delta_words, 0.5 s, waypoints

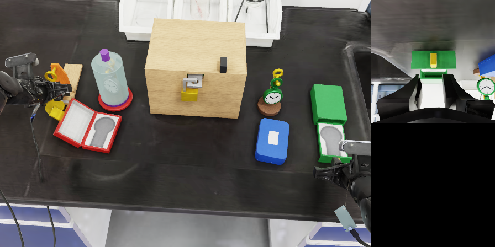R 370 754 404, 9 61 79, -99 0 12, 25. L -344 747 604, 20 78 59, -97 25 0, 50. Camera 816, 0 82 57, 100 0 0

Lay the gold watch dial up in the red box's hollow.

R right 0 tipaway 0 close 1 L left 28 up 12 near 3 ccw 1 close 9
